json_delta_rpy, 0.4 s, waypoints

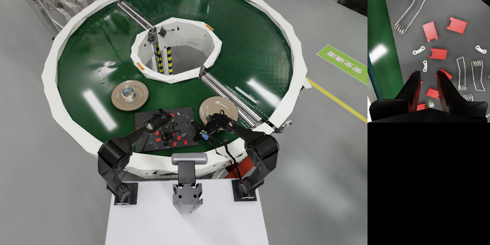R 255 -67 29, -2 45 -89, 73 62 29, 0. L 262 79 58, 5 -3 -100, 100 -1 5, 22. Camera -138 11 997, 46 -2 -89, -4 -100 0

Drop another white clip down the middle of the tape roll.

{"right": {"position": {"x": -0.6, "y": -1.8, "z": -11.2}, "rotation": {"roll": -0.9, "pitch": 0.4, "yaw": -0.2}}, "left": {"position": {"x": -4.7, "y": 0.1, "z": -10.7}, "rotation": {"roll": 1.4, "pitch": 1.9, "yaw": -2.2}, "grip": 0.24}}
